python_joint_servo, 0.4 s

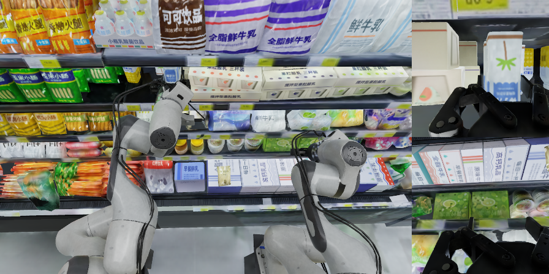R joints -4 -63 -6 -161 -4 127 -9, 350 -425 605, 48 -1 -88, -3 100 -2, 87. L joints 31 -53 -50 -135 -12 166 -28, 508 130 833, 96 9 -27, -9 100 1, 66. Camera -134 -28 1462, 52 2 -85, 7 -100 2
right.servo_j([-0.067, -1.095, -0.107, -2.815, -0.067, 2.225, -0.163])
right.gripper.move(0.087)
left.servo_j([0.536, -0.932, -0.866, -2.356, -0.208, 2.900, -0.486])
left.gripper.move(0.066)

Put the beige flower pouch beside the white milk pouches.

left.servo_j([0.462, -1.009, -0.818, -2.402, -0.213, 2.859, -0.493])
left.gripper.move(0.065)
